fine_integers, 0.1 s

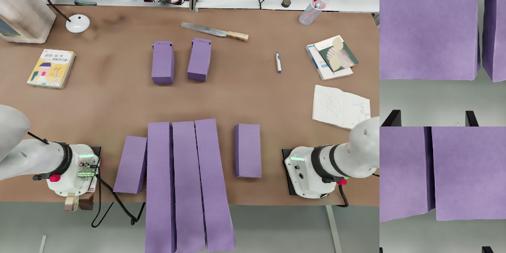R -355 -64 89, 5 -3 -100, 7 -100 3, 88. L -381 117 91, 4 -13 -99, 7 -99 14, 62. Camera -29 15 695, 28 -1 -96, 1 -100 1
-35545,-6436,8946,31105,1026,815,8842,-38090,11659,9074,30032,1111,531,6180

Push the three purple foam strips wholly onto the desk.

-35960,-7195,9337,30840,777,474,8880,-37976,11590,9044,30038,1173,526,6238
